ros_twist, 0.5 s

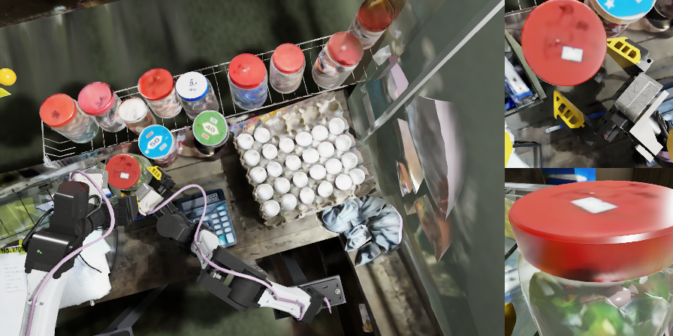R 435 74 80, 84 53 -13, 54 -84 -1, 94. L 399 103 230, 29 -26 -92, -23 -95 19, 94. Camera 350 -231 1235, 4 -1 -100, -24 -97 0

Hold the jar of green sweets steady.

right_twist: {linear: {x: 0.015, y: 0.008, z: 0.002}, angular: {x: 0.00, y: -0.01, z: 0.00}}
right_gripper: {position: 0.094}
left_twist: {linear: {x: 0.000, y: 0.000, z: 0.000}, angular: {x: 0.00, y: 0.00, z: 0.00}}
left_gripper: {position: 0.094}
